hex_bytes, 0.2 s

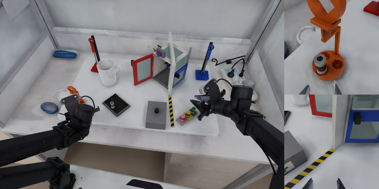R 204 599 447, -63 43 65, 72 0 69, 28. L -298 666 452, -37 44 82, 91 -3 42, 27. Camera 710, -2 78 62, 100 2 0

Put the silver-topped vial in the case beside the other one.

800800800800800800AF27FA8007F87FA80180AAE6
